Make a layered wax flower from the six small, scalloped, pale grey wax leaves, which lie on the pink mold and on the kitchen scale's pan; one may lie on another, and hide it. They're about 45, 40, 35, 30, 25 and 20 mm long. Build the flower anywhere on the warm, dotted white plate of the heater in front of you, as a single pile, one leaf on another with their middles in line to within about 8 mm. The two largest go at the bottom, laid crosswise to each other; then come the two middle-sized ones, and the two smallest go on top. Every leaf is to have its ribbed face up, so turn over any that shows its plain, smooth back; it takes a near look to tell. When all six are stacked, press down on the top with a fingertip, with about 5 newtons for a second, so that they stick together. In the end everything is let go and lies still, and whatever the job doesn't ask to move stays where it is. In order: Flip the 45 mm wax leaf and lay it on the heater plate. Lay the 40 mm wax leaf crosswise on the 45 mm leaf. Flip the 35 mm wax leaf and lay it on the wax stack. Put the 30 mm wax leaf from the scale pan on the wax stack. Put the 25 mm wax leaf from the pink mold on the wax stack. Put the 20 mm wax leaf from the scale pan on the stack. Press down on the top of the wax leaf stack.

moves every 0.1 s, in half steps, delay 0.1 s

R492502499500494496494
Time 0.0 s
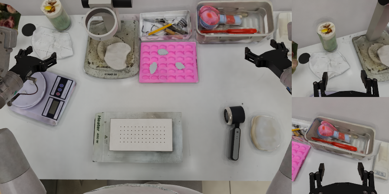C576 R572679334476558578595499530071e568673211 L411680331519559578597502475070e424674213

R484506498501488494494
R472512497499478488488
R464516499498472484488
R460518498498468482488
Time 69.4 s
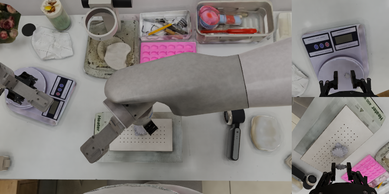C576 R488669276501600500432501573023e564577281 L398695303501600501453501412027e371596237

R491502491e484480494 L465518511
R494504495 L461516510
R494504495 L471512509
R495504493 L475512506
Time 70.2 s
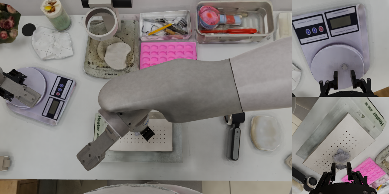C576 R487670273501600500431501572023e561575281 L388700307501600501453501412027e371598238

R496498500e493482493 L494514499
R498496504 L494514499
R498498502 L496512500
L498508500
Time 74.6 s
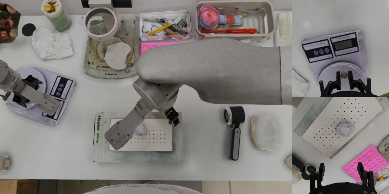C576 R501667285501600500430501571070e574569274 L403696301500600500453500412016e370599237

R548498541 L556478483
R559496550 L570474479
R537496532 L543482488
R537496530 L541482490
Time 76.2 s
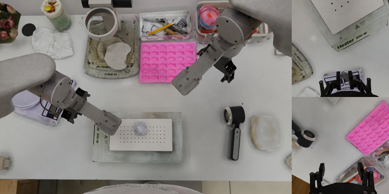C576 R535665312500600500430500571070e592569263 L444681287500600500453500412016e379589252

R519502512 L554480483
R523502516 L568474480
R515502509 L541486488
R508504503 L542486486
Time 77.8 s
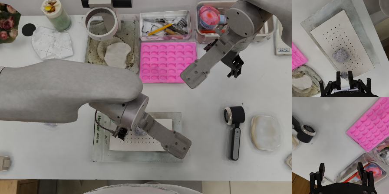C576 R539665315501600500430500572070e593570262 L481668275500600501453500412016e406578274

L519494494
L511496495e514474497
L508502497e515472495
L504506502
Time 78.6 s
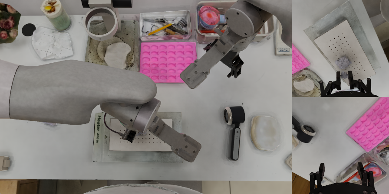C576 R539665315501600500430500572070e593570262 L485669273500600500453501412016e412576276

hold
hold
hold
hold
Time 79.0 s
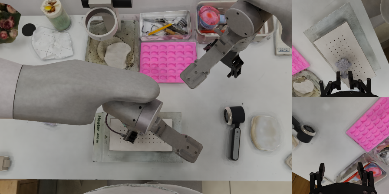C576 R539665315501600500430500572070e593570262 L486670273500600501452501412016e414573275

L500512500
L498522500
L498520498
L498516498e510488497
L498516498e513480495
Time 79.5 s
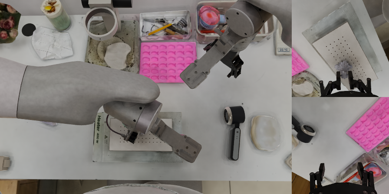C576 R539665315501600500430500572070e593570262 L486673273500600500453501412016e415574276

L496514502
L498512500
L500508498
L500508498e511482495
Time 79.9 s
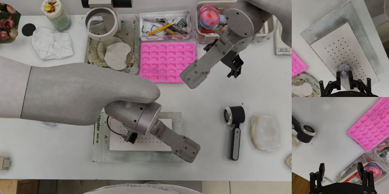C576 R539665315501600500430500572070e593570262 L485675273500600501453501412016e417572276

L500510500e515478493
L498504504500500500514
L498498502500500500509
L498498500500500500506
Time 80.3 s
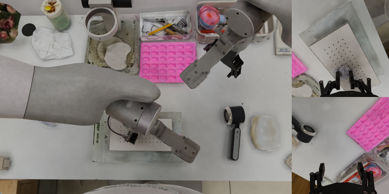C576 R539665315501600500430500572070e593570262 L486677273500600501452501412022e418570276

Le504490496
Le504490496
hold
hold
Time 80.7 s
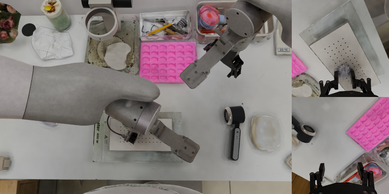C576 R539665315501600500430500572070e593570262 L485676273500600500452501412025e419569275

hold
L500490500
L500478500
L502482500500498500494
L502494500500498498494
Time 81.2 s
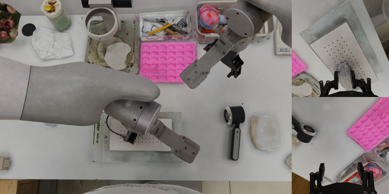C576 R539665315501600500430500572070e593570262 L485674273500600500452500412024e419567274

L502498502500500500488
L500500500500500500489e504492496
L500500500500500500490
L500500500500500500493
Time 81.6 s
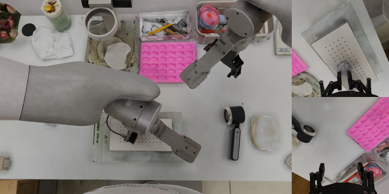C576 R539665315501600500430500572070e593570262 L486674273500600501453501412011e419567274

L500500500500500500494
L500500500500500500495
hold
hold
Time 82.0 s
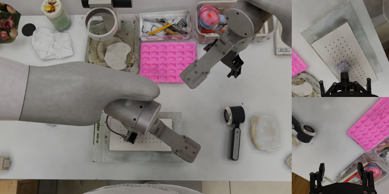C576 R539665315501600500430500572070e593570262 L485674273500600501453501412000e419566274

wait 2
L500506500500500500504
L500512498
L500514496
L498512496
L498510498e510492499
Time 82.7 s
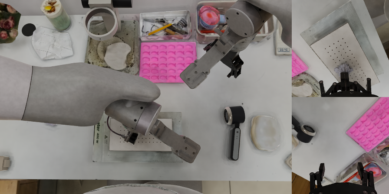C576 R539665315501600500430500572070e593570262 L486676273501600501453501412000e419567274

L498510498e512490497
L498508502
L500510502
L500508502
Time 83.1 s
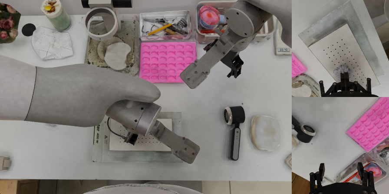C576 R539665315501600500430500572070e593570262 L486677273500600500453501412000e421566274

L500508502
L500506502
L500506502
L500506502
L500506502
L500506502
L500506502
L500506502
L500506502
L498506502
L498506502
L500506502
L500506502
L498506502
L498506502
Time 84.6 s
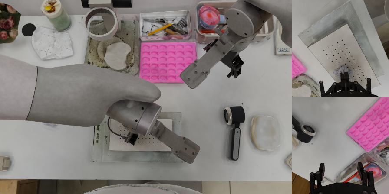C576 R539665315501600500430500572070e593570262 L486677273500600500453500412000e421566274

L500506502
L500506502
L498506502
L498506502
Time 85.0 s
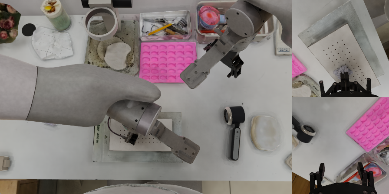C576 R539665315501600500430500572070e593570262 L486677273500600500453500412000e421566274

L500506502
L500506502
L498506502
L498490502500500500540
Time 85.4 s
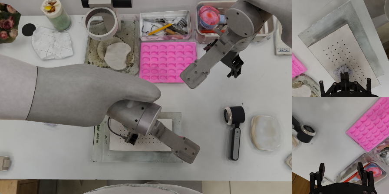C576 R539665315501600500430500572070e593570262 L486677273500600500453500412000e421566274

L500474502500500500540
L496446504500500500540
L493424505500500498540
L478426516502500498531
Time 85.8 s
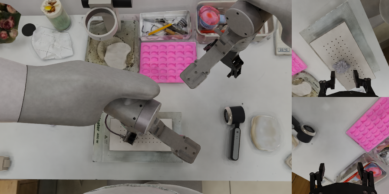C576 R539665315501600500430500572070e593570262 L485670273500600499453499412044e419562270

L466436523504500498520
L466456521502498500507
L474472516
L487488509
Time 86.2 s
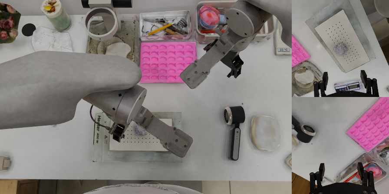C576 R539665315501600500430500572070e593570262 L479659276500600500453500412069e412555262

L495496506
hold
hold
hold
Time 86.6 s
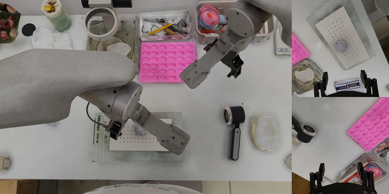C576 R539665315501600500430500572070e593570262 L478658277500600500453500412069e411555261

hold
hold
hold
hold
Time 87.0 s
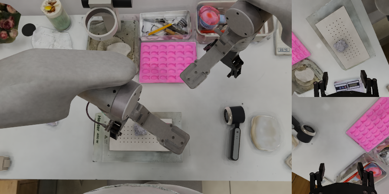C576 R539665315501600500430500572070e593570262 L478658277500600500453500412069e411555261

hold
hold
hold
hold
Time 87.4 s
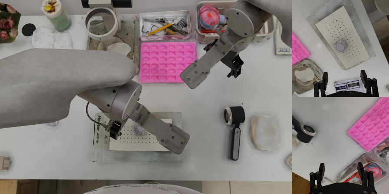C576 R539665315501600500430500572070e593570262 L478658277500600500453500412069e411555261

hold
hold
hold
hold
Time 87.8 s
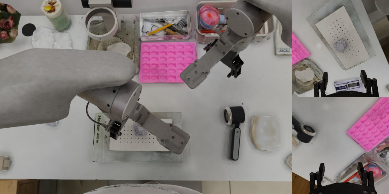C576 R539665315501600500430500572070e593570262 L478658277500600500453500412069e411555261

done
